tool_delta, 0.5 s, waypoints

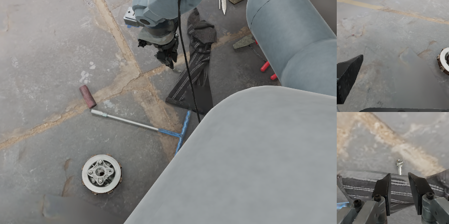R 15 1154 535, 19 98 -8, 37 0 93, 24. L -270 966 -13, -56 58 60, 73 -1 69, 101. Camera 1203, 0 95 31, 100 0 0

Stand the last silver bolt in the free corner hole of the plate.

R508502535500500497499
